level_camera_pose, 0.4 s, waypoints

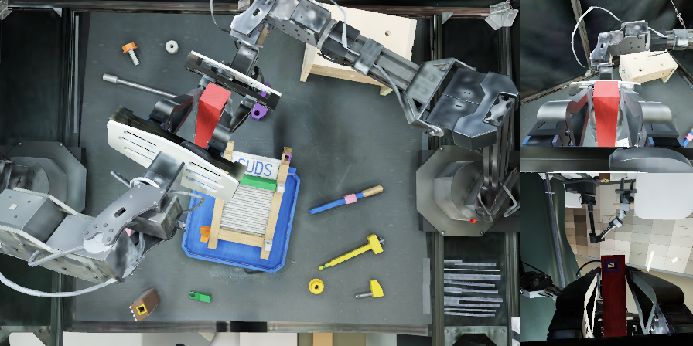R -67 572 84, -43 17 -89, 90 4 -42, 29. L -49 453 111, 32 59 74, 91 4 -42, 29. Camera 859, 2 100 5, 100 -2 0
R483643271457517411590504458029 L488613278532559574591504458029

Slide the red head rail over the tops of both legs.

R485643274457516411590504457044 L488613278532558575591504458000
